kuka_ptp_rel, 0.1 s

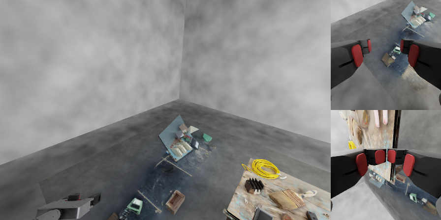R joints 114 -75 20 97 -15 -106 14, 546 -476 25, 52 -48 -71, -52 48 -70, 2. L joints -82 -95 102 -102 20 50 -19, 702 437 -8, 74 4 -67, 2 -100 -3, 106. Torso joints 542. Base. Camera 121 1 824, 92 -2 -40, 0 -100 3

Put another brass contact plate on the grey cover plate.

R: PTP_REL {A1 0.31, A2 -0.01, A3 0.31, A4 1.01, A5 0.13, A6 -0.93, A7 -0.61}
R: GRIP(1.8)
